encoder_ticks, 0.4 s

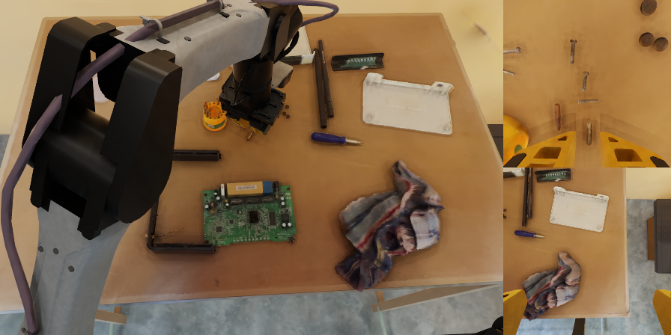R joints -12 77 98 -85 -5 -10, 271 -311 315, 46 0 -89, 0 -100 0, 94. L joints -32 136 112 -64 1 -2, 394 22 26, 3 -2 -100, -50 -86 1, 16. Camera 43 53 562, 44 -4 -90, -5 -100 2
1912,2919,3162,1086,1991,1930,94,1684,3590,3317,1319,2056,2028,16

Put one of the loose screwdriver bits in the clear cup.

1912,2919,3162,1086,1991,1930,94,1682,3599,3287,1333,2054,2020,15
